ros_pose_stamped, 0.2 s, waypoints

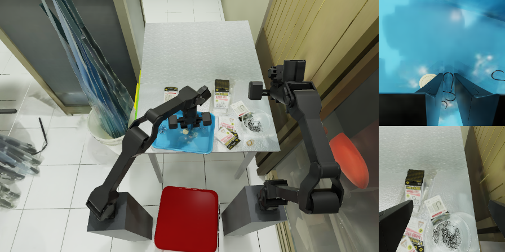R 352 -316 281, 75 -3 -66, -3 -100 0, 86. L 343 -25 14, 0 0 -100, 6 -100 0, 11. Camera -161 8 912, 50 -3 -87, -5 -100 1
right_pose: {position: {x: 0.3520, y: -0.3158, z: 0.2812}, orientation: {x: 0.912, y: -0.014, z: 0.411, w: 0.008}}
right_gripper: {position: 0.0860}
left_pose: {position: {x: 0.3434, y: -0.0251, z: 0.0142}, orientation: {x: -1.000, y: -0.031, z: 0.002, w: 0.001}}
left_gripper: {position: 0.0114}

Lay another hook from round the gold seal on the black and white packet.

right_pose: {position: {x: 0.3522, y: -0.3160, z: 0.2815}, orientation: {x: 0.911, y: -0.015, z: 0.411, w: 0.008}}
left_pose: {position: {x: 0.3430, y: -0.0243, z: 0.0124}, orientation: {x: -0.999, y: -0.031, z: 0.006, w: 0.005}}
left_gripper: {position: 0.0025}
